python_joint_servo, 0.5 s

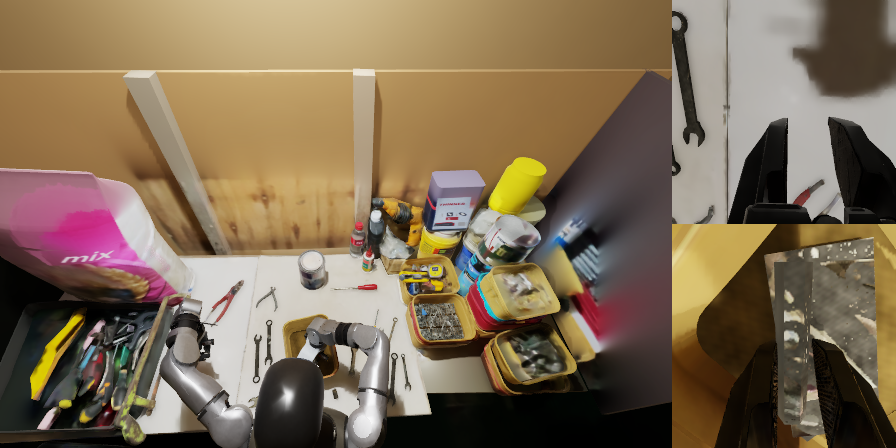R joints -98 -28 107 8 21 3 55, 228 -5 48, -18 8 -98, 50 87 -2, 17. L joints -115 73 -133 38 85 -83 35, 206 336 132, -18 -4 -98, -18 98 -1, 22. Camera -50 -61 1051, 66 0 -75, 3 -100 2
right.servo_j([-1.706, -0.485, 1.860, 0.146, 0.370, 0.054, 0.968])
right.gripper.move(0.017)
left.servo_j([-2.000, 1.281, -2.326, 0.665, 1.475, -1.448, 0.607])
left.gripper.move(0.022)

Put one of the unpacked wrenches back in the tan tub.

right.servo_j([-1.685, -0.473, 1.874, 0.177, 0.346, 0.039, 0.946])
right.gripper.move(0.028)
left.gripper.move(0.021)
